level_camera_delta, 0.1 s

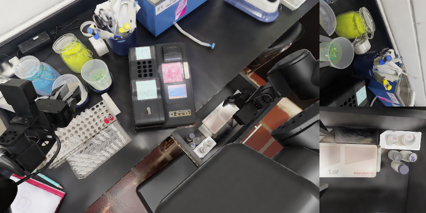R 306 701 214, -24 97 -3, -67 -15 73, 72. L -264 470 208, 10 50 86, 99 0 -11, 31. Camera 674, 0 95 32, 100 0 0

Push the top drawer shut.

R538474494502499519470 L500500500500500500501
